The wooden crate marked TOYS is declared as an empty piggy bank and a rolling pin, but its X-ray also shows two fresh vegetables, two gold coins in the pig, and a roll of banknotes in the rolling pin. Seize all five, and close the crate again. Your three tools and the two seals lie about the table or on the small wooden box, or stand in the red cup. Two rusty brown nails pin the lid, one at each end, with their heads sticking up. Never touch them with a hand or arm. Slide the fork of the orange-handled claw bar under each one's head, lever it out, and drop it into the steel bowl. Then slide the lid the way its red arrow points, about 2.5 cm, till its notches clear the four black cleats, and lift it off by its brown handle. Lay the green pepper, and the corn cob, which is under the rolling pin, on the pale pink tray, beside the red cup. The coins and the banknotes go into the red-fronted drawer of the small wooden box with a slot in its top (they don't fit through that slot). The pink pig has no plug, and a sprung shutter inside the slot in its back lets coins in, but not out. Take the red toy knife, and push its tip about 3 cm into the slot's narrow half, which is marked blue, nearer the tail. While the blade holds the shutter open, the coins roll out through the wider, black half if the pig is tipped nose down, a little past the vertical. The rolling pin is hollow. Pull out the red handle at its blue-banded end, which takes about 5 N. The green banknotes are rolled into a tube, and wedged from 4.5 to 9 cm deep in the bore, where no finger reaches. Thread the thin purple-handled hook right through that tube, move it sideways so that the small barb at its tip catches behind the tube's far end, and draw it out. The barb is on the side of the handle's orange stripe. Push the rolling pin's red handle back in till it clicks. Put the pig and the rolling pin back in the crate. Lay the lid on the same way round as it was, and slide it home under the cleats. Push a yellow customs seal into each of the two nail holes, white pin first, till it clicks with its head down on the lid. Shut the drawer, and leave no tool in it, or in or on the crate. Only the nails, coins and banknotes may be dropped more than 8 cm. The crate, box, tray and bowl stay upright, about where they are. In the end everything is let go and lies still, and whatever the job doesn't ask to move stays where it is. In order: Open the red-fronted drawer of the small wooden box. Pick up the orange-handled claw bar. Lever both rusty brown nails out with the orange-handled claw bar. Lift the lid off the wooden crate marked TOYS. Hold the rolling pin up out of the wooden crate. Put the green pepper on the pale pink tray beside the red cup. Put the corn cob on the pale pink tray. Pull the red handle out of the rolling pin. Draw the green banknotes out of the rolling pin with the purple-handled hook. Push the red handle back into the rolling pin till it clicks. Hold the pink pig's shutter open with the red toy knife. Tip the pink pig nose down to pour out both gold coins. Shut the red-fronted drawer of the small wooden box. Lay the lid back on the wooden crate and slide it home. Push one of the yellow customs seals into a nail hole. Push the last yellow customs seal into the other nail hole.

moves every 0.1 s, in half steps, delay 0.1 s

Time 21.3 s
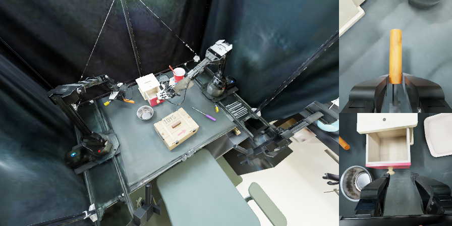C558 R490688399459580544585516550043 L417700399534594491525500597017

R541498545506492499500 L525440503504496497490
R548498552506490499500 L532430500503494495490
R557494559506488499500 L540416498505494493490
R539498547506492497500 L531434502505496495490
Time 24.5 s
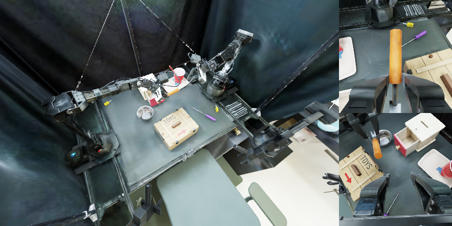C558 R529650395427569495502509600043 L503660377569569522470500595017

R526510486512464500500 L538524495503494495490
R532506485512458500500 L516508502
R510506472510462501500 L505500507
R487506461510468501500 L503498508
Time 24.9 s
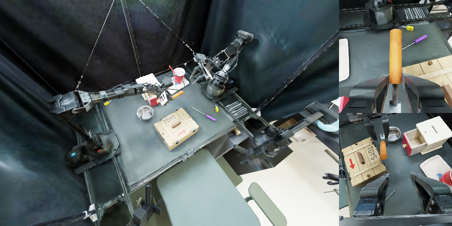C558 R535648393428567482479505598043 L509664375570567524467501594017

R464510461508480499500 L503498508
R455510464506490499500 L503496508
R455506468 L503496508
R460506473 L503496508
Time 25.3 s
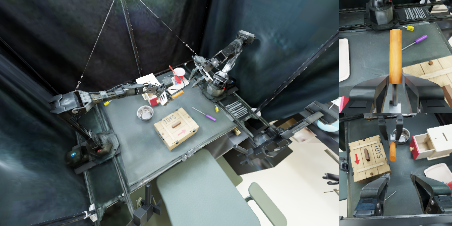C558 R532648388430567475468502595043 L509664375570567524467501594017

R464506477504496499500 L503496508
R467504480 L503496508
R469506482 L503494506
R471506482 L501496506
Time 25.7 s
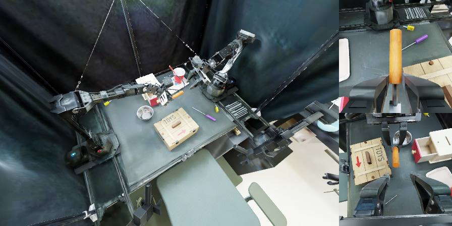C558 R528648385430567474467502594043 L509664375570567525467500594017

R471506484 L503496504
R471506484504498499500 L501496504
R476504487 L500496502
R481506491 L501496504
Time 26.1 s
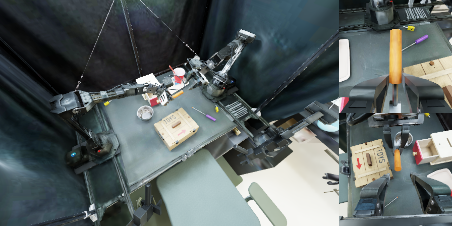C558 R526648383431567474466501594043 L509664375570567525467500594017

R483506494 L500496502
R483506494 L501496504
R485506494 L501496504
R485506494 L501494504
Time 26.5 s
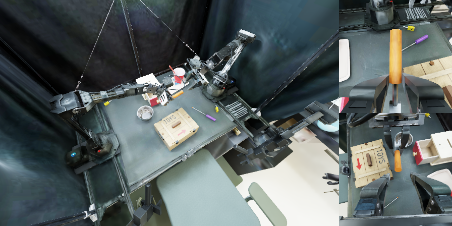C558 R526648383431567474466501594043 L509664376570567525466500594017

R485506494 L500496502
R485506494 L501496504
R485506494 L502496502
R485506494 L501496504
R485506494 L501496504
R485506494 L501494504
R485506494 L503494504
R485508494 L501496504
R485506494 L501496504
R485506494 L501494504
R485506494 L501494504
R485506494 L501496504
R485508494
R485506494
R485506494
R485506494
R485506494
R485506494
R485508494
R487504496
R492500499
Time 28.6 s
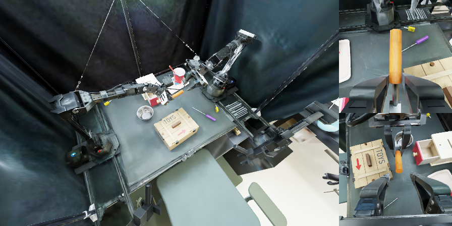C558 R525649383431568474466501594043 L509664376570567525466500594017

R494502499
R494500497
R479514493502498500492
R466528487502498498492
R455536484501500496495
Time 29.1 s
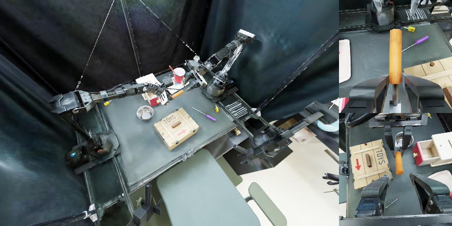C558 R523650382431568474465500594039 L509664376570567525466500594017

R457536484
R468526488
R472518490
R477518491
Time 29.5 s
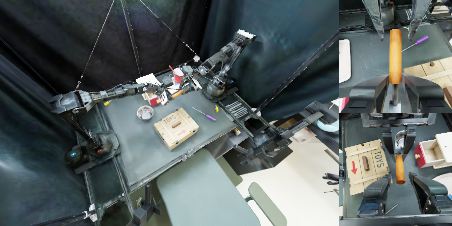C558 R517655380432569475466500594037 L509664376570567525466500594017

R477516491
R481514495
R483512496
R485512496
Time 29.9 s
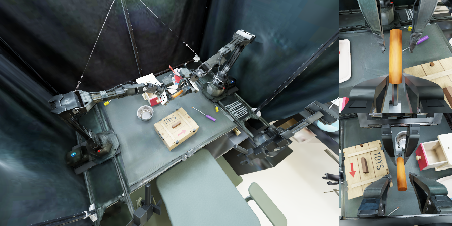C558 R514658378433569475465500594037 L509664376570567525466500594017

R483512496
R483512496
R488512498
R492506499
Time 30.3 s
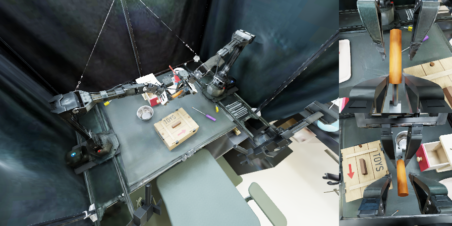C558 R512660377433569475465500594037 L509664376570567525466500594017

R494504501
R494500501
R496502501
R496500503
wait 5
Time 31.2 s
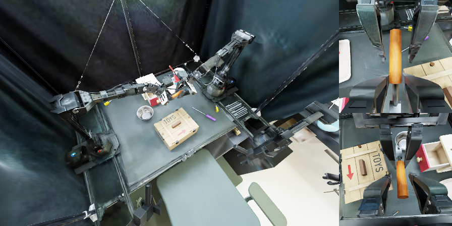C558 R511661377432569475465500594037 L509664376570567525466500594017

hold
hold
hold
R500500500500500498463
R500500498500500498463
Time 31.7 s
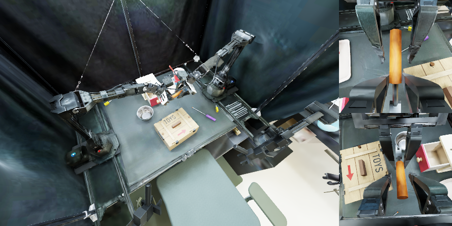C558 R511661377432569475465500594029 L509664376570567525466500594017

R500498498500500500478
R500498498500500500482
R500498498500498500482
R500498498500498500482
hold
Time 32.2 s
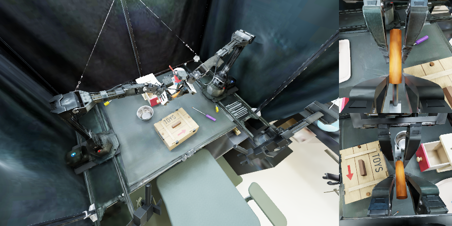C558 R511661378433570475466501594018 L509664376570567525466500594017

hold
R500498498
R499498496
R499498496
hold
R500496498
R499496496
R499498496
hold
hold
R500496498
R500496498
R499498496
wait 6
R500496498
hold
L500500500500500500530
L500500500500500500530
L500500498500500500523
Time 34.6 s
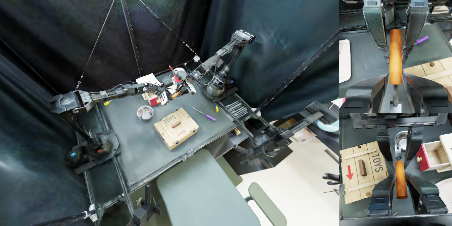C558 R511661378433570475466501594018 L510664376570566525466500594032

L500502498500500500505
hold
hold
L479480491
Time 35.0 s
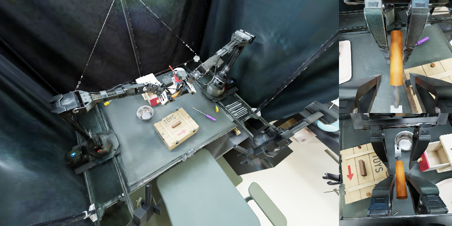C558 R511661378433570475465501594018 L510663376571566526466500594045

L458460486
L462462489
R515504508 L458470474500502502500
R531504516502498500490 L451482452499506506500
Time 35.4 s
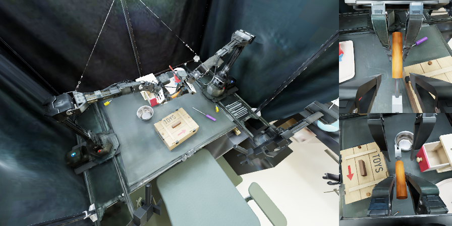C558 R511661378433569475465501594018 L505659375570566526466499594045

R533508518 L457484452499508504500
R524512513504490497490 L458492443499510506500
R517516508505482495490 L456502431499514510500
R511516507505480495490 L453504422498516512500
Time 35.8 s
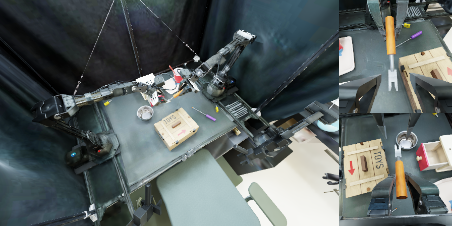C558 R515660378433569472460499592018 L497656368569568523470499595045

R506514511503488494490 L465504440499512508500
R503512508503488494490 L464506442497512510500
R501510504503482495490 L457508435498514512500
R498506502503478495490 L449508424498516512500
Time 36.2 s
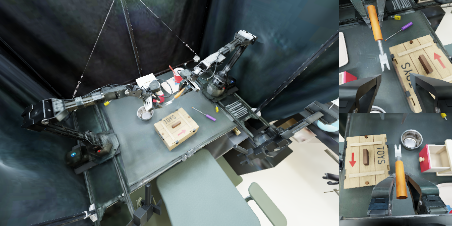C558 R516660378438571466448496585018 L490656358567572518477497597045

R496504503501488496490 L464508444497510508500
R498504500501488494490 L464508444497510510500
R500504500503480495490 L457512437498512512500
R498504502503478495490 L449512426498516514500
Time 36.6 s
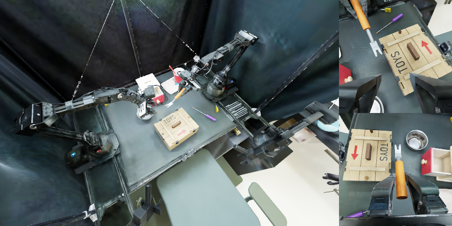C558 R517661378444573461437493577018 L483656348564575513484496599045

R496502503501488496490 L462512445497512510500
R498502500501486494490 L462512447497510510500
R500502500503480495490 L455514440496512513500
R498502502503478495490 L450512428496514515500
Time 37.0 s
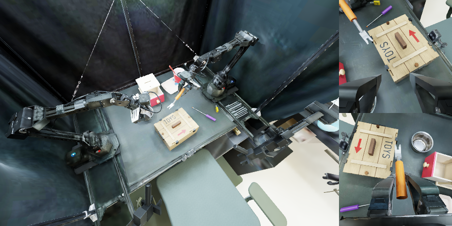C558 R517661377450575456427491568018 L476656338561578508492496600045

R498502500499486496490 L464512446498510512500
R500502500501486494490 L462514447498510512500
R500500500501482496490 L455514440498512514500
R500500500503478495490 L448514431498514514500
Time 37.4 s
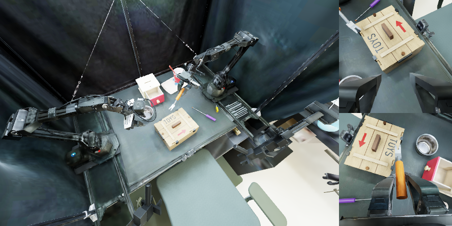C558 R517662377457577452419490557018 L470656328558582504498497600045

R498502502501486496490 L463516449498512512500
R500502500501484494490 L463514451498512512500
R500500500503480495490 L456514444498512514500
R500500500503478495490 L448514429498516516500
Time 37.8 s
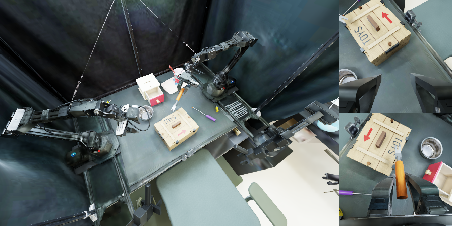C558 R518662377465579449411489545018 L463656318554584499505498600045

R500500500501486496490 L463514449500512514500
R500500500501486494490 L461514453500510514500
R500500500503480495490 L456516448500510514500
R500500500503478495490 L453516438500514516500
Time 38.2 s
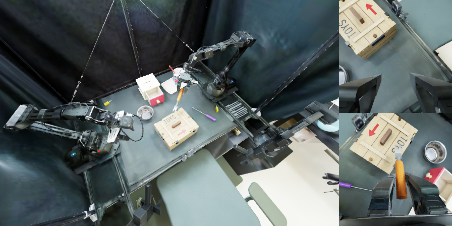C558 R518662376472581448406489533018 L455656308549587495512499599045

R500500502501484496490 L461514453502512514500
R500500500501478494490 L477514477501506510500
R502500500505468493490 L489512493501502508500
R504500499507462493490 L496514501503500506500
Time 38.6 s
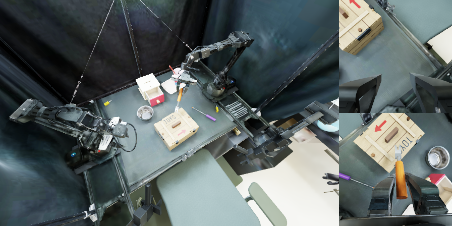C558 R518663376481583447402489517018 L450657301545589491519501598045

R504500499507460493490 L498514500503500506500
R504500499507460493490 L498512500503500506500
R504500499507460493490 L498512500501500506500
R506498499509460493490 L498512498501500506500
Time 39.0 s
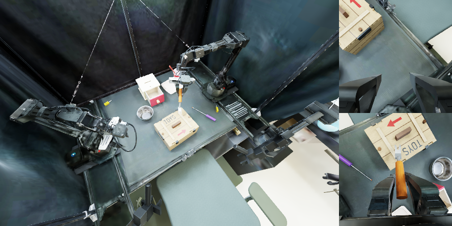C558 R519663375497586449401491490018 L450657301545589491519500598045

R506498499509460495490 L498512498
R508498497509458495490 L498512500501500506500
R509498495507456495490 L498512500501500506500
R509502495507458493490 L498512500503500506500
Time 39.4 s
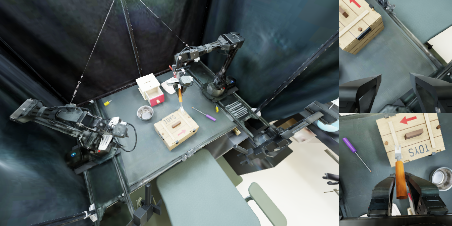C558 R519663375511589456407494464018 L450657301545589491519500598045

R509504495507462493490 L498512500503500506500
R511514494507472493490 L498512500501500506500
R513518494505480495490 L498512500501500506500
R512518496501488496490 L498512500501500506500
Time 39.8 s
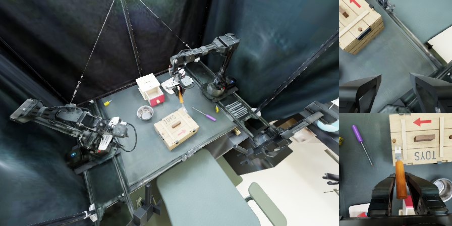C558 R520665375521591464416498445018 L450657301545589491519500598045

R512516496499494496490 L498512500503500506500
R512516496 L498512502503500506500
R514520496 L498512500503500506500
R516522496 L498514500501500506500
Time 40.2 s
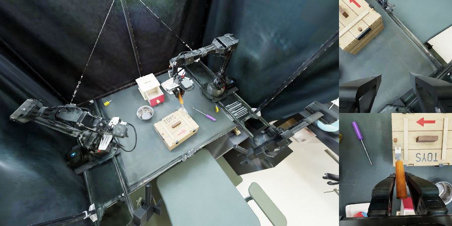C558 R520667374522591466418498442018 L450657301545589491519500598045

R516522496 L498512500501500506500
R516520496 L498512500501500506500
R516514498 L498512502503500506500
R514508498 L498512502503500506500
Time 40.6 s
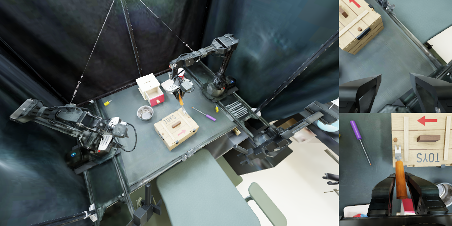C558 R520670374522591466418498442018 L450657301545589491519501598045

R516506500 L498512500503500506500
R516506500 L498512500501500506500
R514504500 L498512500501500506500
R514504500 L498512500501500506500
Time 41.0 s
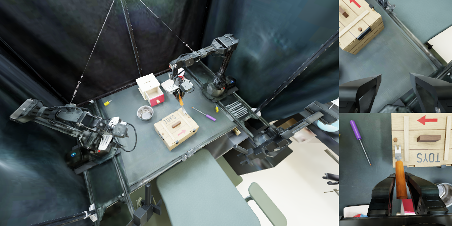C558 R520670374522591466418498442018 L450657301545589491519500598045

R514504500 L498512502503500506500
R514504500 L498512502503500506500
R514504498 L498512502503500506500
R514504500 L498512500
R514504500 L498512500503500506500
R514504500 L498510500
R514504500 L500508498
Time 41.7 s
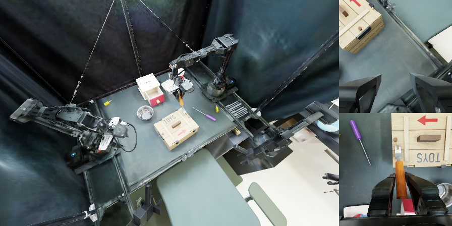C558 R520670374522591466418498442018 L450657301544589492519500598045

R514504498 L500506500
R512502500 L500506498
R510502499 L500506498
R510502501 L500506498
R510502499 L500506498
R510502501 L500506500
R508502499 L498504500
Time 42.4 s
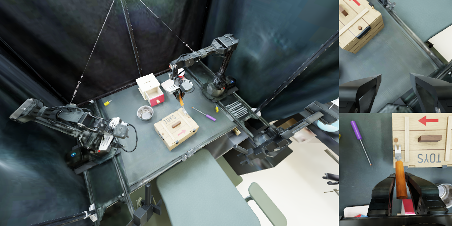C558 R521671374523591466418498442018 L450658301543590492519500598045

R510502501
R510502501
R510502499 L500504498
R510502499 L500504498
R510502501
R510508501
R512514500497500494490
R510516503497502492490
R510518503497502492490
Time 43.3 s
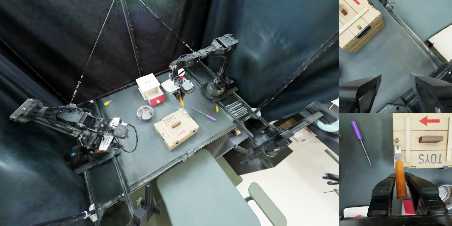C558 R521672373524591465419499442018 L450658301543590492519500598045

R510518503495502493490
R508518503495502493490
R508514501495504493490
R510512499495504493490
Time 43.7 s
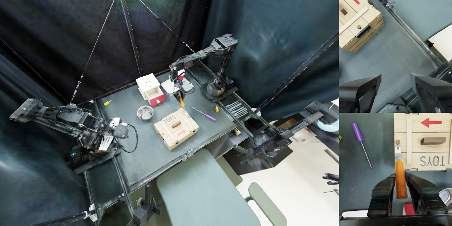C558 R523674373526589463419499442018 L450658301543590492519500598045

R511514494493502493490
R511514494493502491490
R510516497492502489490
R510516499490502489490
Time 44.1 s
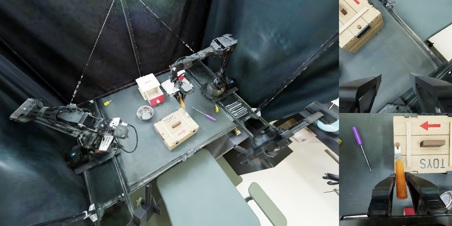C558 R523675371528587459419499442018 L450658301543590492519500598045

R508518501488502488490
R510518501488500488490
R510520501488502486490
R512520498488502486490
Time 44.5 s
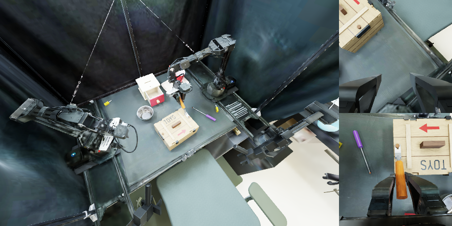C558 R523677371531583454418499442018 L450658301543590492519500598045

R510514499492500489490
R506508501495502495490
R506504503
R506504503
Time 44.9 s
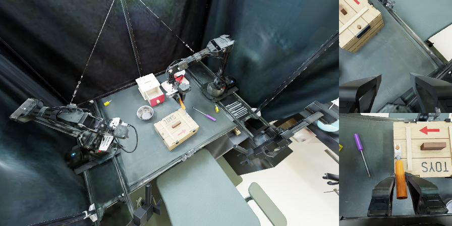C558 R524678371534580450419499442018 L450658301543590492519500598045

R508504503
R508504503
R508502501
R506502501
R506502501
R506502501
R508502501
R506502501
R508502503
R506500501
R506502501
R506502501
R506502501
R506502501
R506502501
R506502501
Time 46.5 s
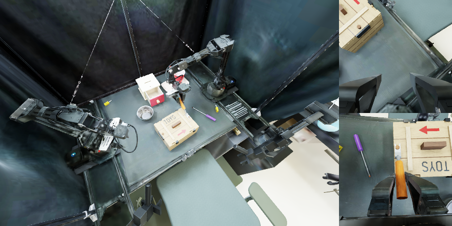C558 R524679371534579449418499443018 L450658301543590492519500598045

R504500499
R506500499
R504508501495498495490
R503514504488498490490
R501518506484500486490
R501518506482500484490
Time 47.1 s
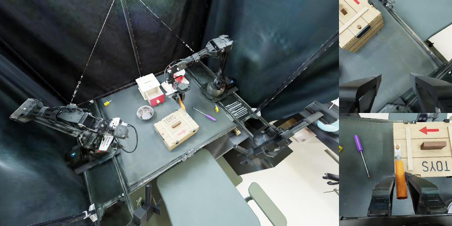C558 R523680371536576446418499443018 L450658301543590492519500598045

R501518506482500484490
R501520504482500484490
R501520504482500484490
R501518504482500484490
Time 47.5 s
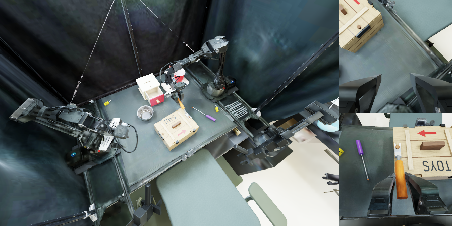C558 R523682372542566437418498443018 L450658301543590492519500598045

R500518502482498484490
R500518502482498484490
R500516502482498484490
R498514502484498486490
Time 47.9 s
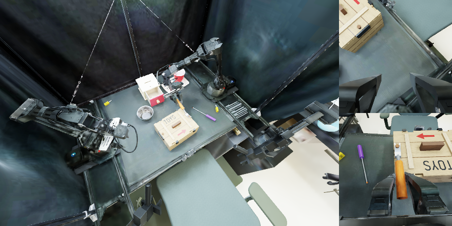C558 R522684373547554430418499443018 L450658301543590492519500598045

R497500506489500491490
R495484505494500497490
R495474505
R494464501498500502490
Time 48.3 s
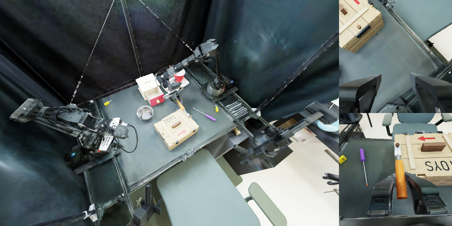C558 R523685373551547428418500442018 L450658301543590492519500598045

R494454501503500506490
R496446499505500509490
R496444499505500509490
R498446498507500509490
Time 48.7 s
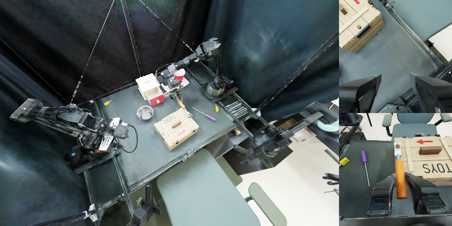C558 R523680373550549429418501443018 L450658301543590492519500598045

R498460498505500507490
R496474499501498506490
R496482499
R496484499
